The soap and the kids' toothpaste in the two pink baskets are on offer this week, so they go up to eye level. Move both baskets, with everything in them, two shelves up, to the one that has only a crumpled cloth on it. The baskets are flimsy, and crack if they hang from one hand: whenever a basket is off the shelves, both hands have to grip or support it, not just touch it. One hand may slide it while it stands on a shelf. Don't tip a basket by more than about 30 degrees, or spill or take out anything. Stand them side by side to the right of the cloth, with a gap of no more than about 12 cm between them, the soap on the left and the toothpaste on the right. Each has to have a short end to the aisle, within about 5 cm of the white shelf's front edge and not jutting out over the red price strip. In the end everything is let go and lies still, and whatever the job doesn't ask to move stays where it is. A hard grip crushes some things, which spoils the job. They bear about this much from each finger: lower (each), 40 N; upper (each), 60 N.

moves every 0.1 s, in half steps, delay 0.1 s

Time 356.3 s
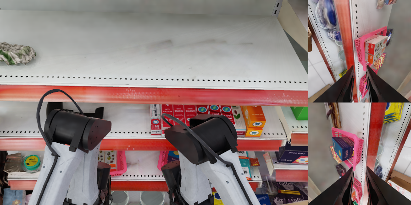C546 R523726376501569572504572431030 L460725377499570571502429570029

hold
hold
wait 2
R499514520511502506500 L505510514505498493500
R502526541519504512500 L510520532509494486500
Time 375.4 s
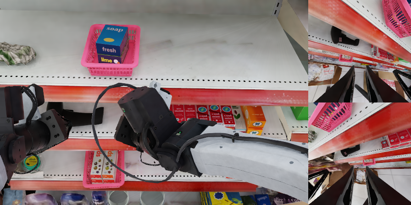C546 R488639364464560572587548503028 L449640364525562574587452511027

R485634498502492479500 L483626502503514519500
R483632499504490480500 L484628503503514519500
R483632499507490481500 L486628505502512517500
R483632499506490483500 L484630503503512516500
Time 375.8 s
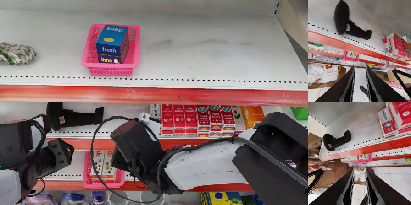C546 R485665365466564569590544503028 L446664364523564574589456511027

R484634501508492485500 L483632505504512513500
R484630501506494486500 L483634502502512511500
R483628499508494488500 L486632502502514509500
R476616506510494491500 L488628505502514509500
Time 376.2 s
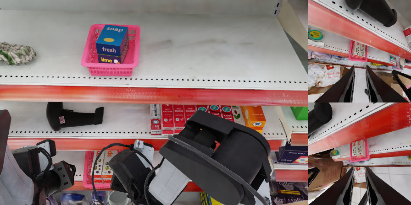C546 R483692364468567567591540504028 L442689364521565574590458512027

R467604517512494495500 L489622515505514509500
R467588532513496496500 L490604536511514512500
R469576544513496496500 L489594545512514511500
R475554555514496498500 L492568553514512512500
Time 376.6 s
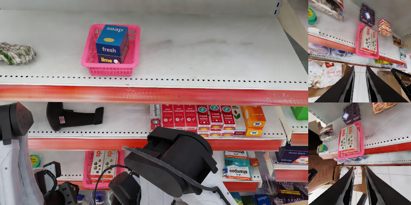C546 R481716365469568566592538504028 L441713364522567571589457513027

R477536561514494498500 L493550555515512511500
R483506553514494498500 L493516549516512512500
R483486537511492498500 L494496538515510511500
R479472524511492498500 L496482531515510511500
